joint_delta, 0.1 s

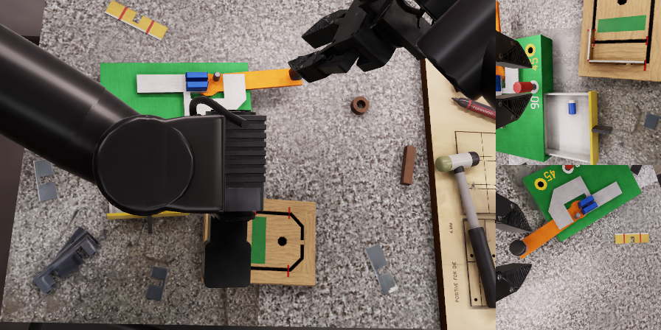R joints -86 -28 95 -81 -44 49 42, 532 -43 124, 5 34 -94, 99 -17 0, 40. L joints -79 30 -109 -123 -40 31 -84, 364 40 100, 30 11 -95, -34 94 0, 32. Camera 142 55 866, 28 -9 -96, 30 -94 18

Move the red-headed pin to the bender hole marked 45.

R500500500500500500500501 L487517506507507489503501
